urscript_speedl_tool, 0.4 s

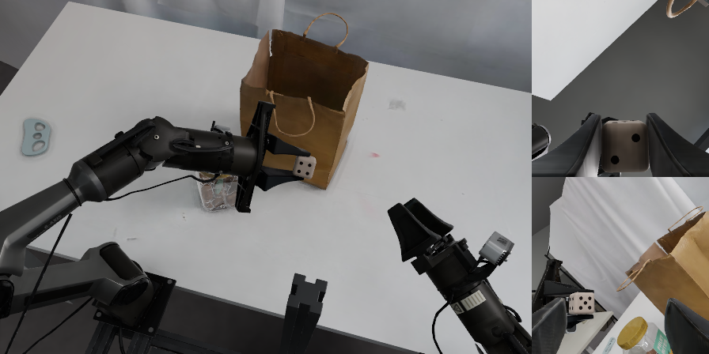R 206 606 300, -52 -18 84, 54 70 48, 66. L 49 603 378, 90 42 13, 23 -70 68, 29. Camera 909, 0 86 51, 100 -1 0

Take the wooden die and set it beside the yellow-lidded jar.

speedl(in_tool([0.024, -0.036, 0.029, 0.19, 0.00, 0.25]), a=5) # right
rq_move(89) # right
speedl(in_tool([-0.066, 0.037, 0.062, -0.14, -0.21, -0.30]), a=5) # left
rq_move(255) # left
